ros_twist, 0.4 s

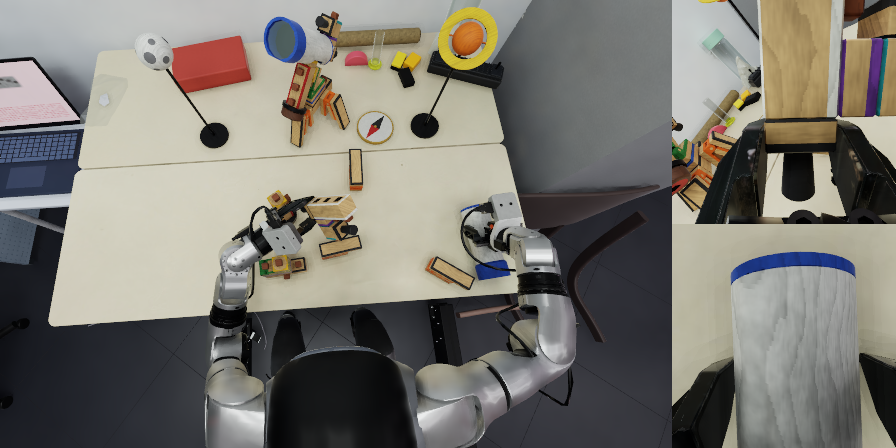R 301 -352 28, 49 5 -87, 10 -100 0, 68. L 322 35 165, 57 -82 -10, -70 -42 -58, 31. Camera 138 0 703, 27 -1 -96, -5 -100 0

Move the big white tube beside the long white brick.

right_twist: {linear: {x: 0.001, y: 0.001, z: 0.002}, angular: {x: 0.00, y: 0.00, z: 0.00}}
right_gripper: {position: 0.065}
left_twist: {linear: {x: 0.000, y: 0.000, z: 0.000}, angular: {x: 0.00, y: 0.00, z: 0.00}}
left_gripper: {position: 0.019}
